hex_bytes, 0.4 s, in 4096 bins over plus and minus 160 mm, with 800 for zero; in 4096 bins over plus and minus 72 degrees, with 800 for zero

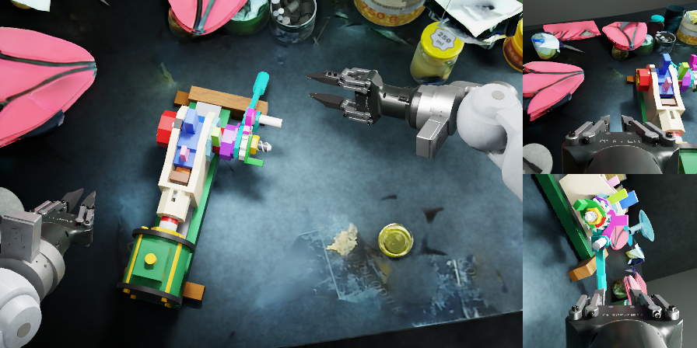R 88 1148 524, -87 34 35, -15 -87 48, 38. L -261 1074 316, 15 71 69, 98 0 -21, 18. Camera 1278, 0 95 31, 100 0 0

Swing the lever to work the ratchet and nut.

done
